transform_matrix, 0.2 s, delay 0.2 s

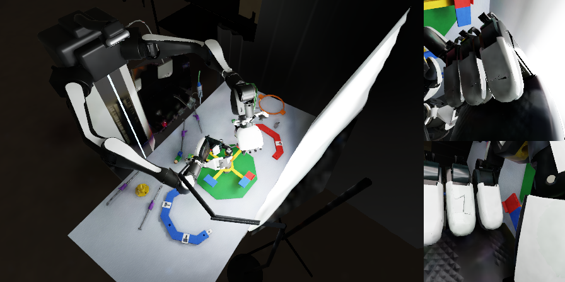R 524 116 183, 52 64 -57, 75 -66 -6, 31, tips 39 96 68, 40 40 73, 23 74 8, 39 72 -5, 53 72 -17. L 544 176 204, -43 -19 -88, 84 -45 -31, 15, tips 31 -92 69, 31 -50 72, 20 -74 9, 32 -73 -5, 47 -73 -20. Camera 792 -290 1024, -36 40 -84, 74 67 0
right matrix: 0.410 0.747 0.524 0.524 0.393 -0.663 0.637 0.116 0.823 -0.055 -0.565 0.183; gripper: 0.031; thumb: 0.039 0.096 0.068; index: 0.040 0.040 0.073; middle: 0.023 0.074 0.008; ring: 0.039 0.072 -0.005; little: 0.053 0.072 -0.017
left matrix: 0.336 0.839 -0.427 0.544 0.874 -0.447 -0.191 0.176 -0.351 -0.309 -0.884 0.204; gripper: 0.015; thumb: 0.031 -0.092 0.069; index: 0.031 -0.050 0.072; middle: 0.020 -0.074 0.009; ring: 0.032 -0.073 -0.005; little: 0.047 -0.073 -0.020

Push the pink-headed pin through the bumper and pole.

right matrix: 0.420 0.741 0.525 0.523 0.413 -0.670 0.616 0.116 0.808 -0.042 -0.588 0.161; gripper: 0.000; thumb: 0.039 0.096 0.067
left matrix: 0.337 0.837 -0.430 0.542 0.873 -0.449 -0.190 0.176 -0.353 -0.311 -0.882 0.204; gripper: 0.000
